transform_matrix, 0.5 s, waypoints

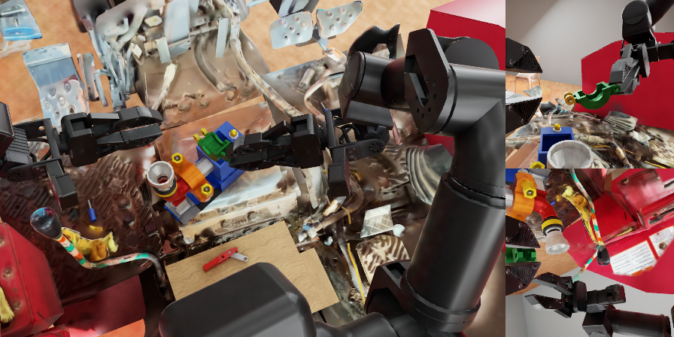R 399 -120 374, 30 91 -29, 40 15 90, 16. L 515 -5 382, 2 -97 -24, -15 23 -96, 30. Camera 7 4 1167, 41 -16 -90, -38 -93 0
right matrix: -0.867 0.398 0.301 0.399 0.386 0.152 0.910 -0.120 0.316 0.905 -0.286 0.374; gripper: 0.016
left matrix: -0.988 -0.151 0.019 0.515 -0.054 0.231 -0.971 -0.005 0.142 -0.961 -0.236 0.382; gripper: 0.030

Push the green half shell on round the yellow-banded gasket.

right matrix: -0.808 0.498 0.315 0.420 0.395 0.062 0.917 -0.112 0.437 0.865 -0.247 0.393; gripper: 0.000
left matrix: -0.960 -0.274 0.054 0.514 -0.096 0.144 -0.985 -0.024 0.262 -0.951 -0.164 0.371; gripper: 0.029
